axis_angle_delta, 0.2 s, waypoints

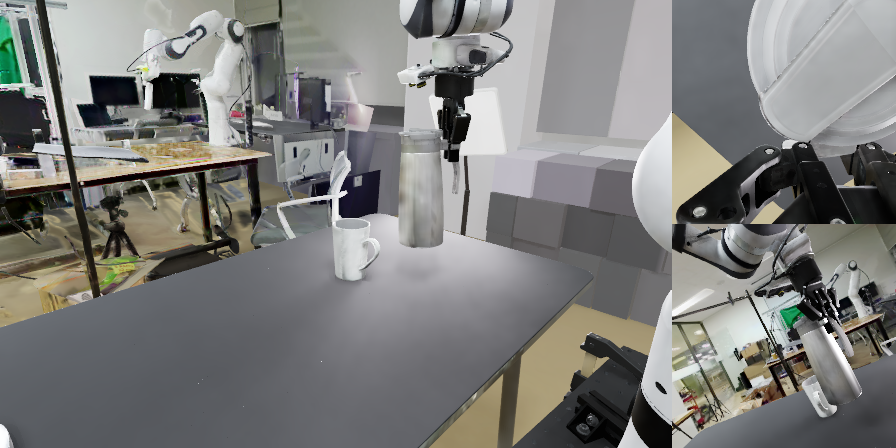R 522 -312 281, -2 -5 -100, 83 -56 1, 26. Camera -27 411 420, 75 -58 -32, -61 -79 0

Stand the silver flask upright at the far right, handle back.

position: 1.5 -0.1 -1.9; rotation: -0.01 -0.09 -1.00 13.5; gripper: 0.0
